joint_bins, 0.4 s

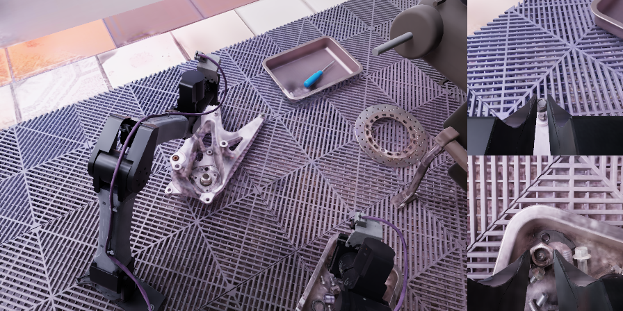R joints 9 85 35 6 -4 -4, 343 -186 28, 69 18 -70, 25 -97 0, 25. L joints 10 128 83 32 0 1, 618 357 94, 96 17 -23, 17 -99 -1, 10. Camera 76 -23 804, 43 25 -87, 50 -86 0

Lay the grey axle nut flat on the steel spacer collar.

128 128 128 128 128 128 0 128 129 128 127 126 129 0
